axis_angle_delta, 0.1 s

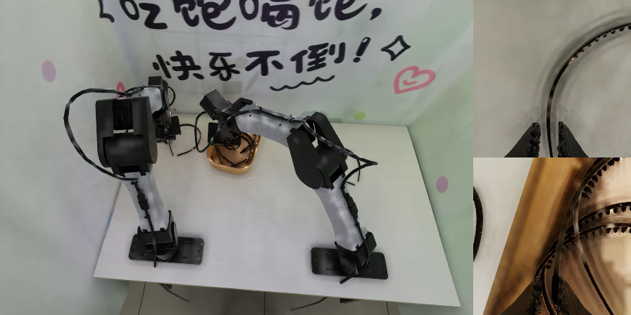R 356 137 31, 29 22 -93, 11 -97 -20, 14. L 353 313 24, 12 4 -99, 30 -95 0, 15. Camera -177 50 824, 51 3 -86, 7 -100 1

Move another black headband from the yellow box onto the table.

right position: -0.2 -0.2 -0.9; rotation: -0.61 0.67 0.42 1.0; gripper: 1.4
left position: 0.0 0.1 0.2; rotation: 0.20 -0.98 0.01 0.2; gripper: 1.7
